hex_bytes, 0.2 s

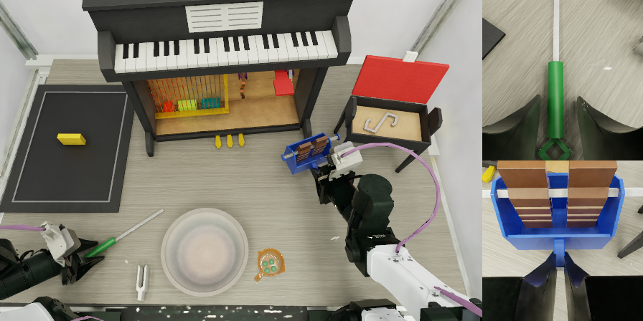R 188 730 325, -37 31 88, 92 -1 39, 10. L -326 807 152, 72 45 52, 59 -3 -80, 40. Camera 826, 1 90 43, 100 -2 0

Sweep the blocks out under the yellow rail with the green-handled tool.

79F83175C8938027D0FFF8008008008178038098AB
